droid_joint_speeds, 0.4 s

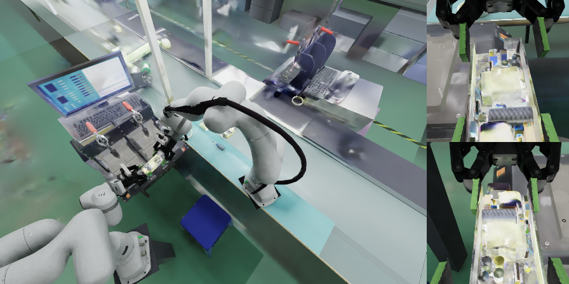R joints 41 32 -7 -119 88 118 -146, 373 106 71, -34 82 -47, 92 39 0, 80. L joints -87 -77 124 -170 5 189 114, 348 184 57, 32 -87 -37, -94 -34 0, 61. Camera -204 11 1035, 47 -24 -85, -45 -89 0

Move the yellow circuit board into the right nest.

[0.02, 0.02, 0.00, 0.03, -0.02, 0.01, 0.03, 0.15, -0.01, 0.01, 0.00, 0.00, 0.00, 0.00, 0.00, 0.77]
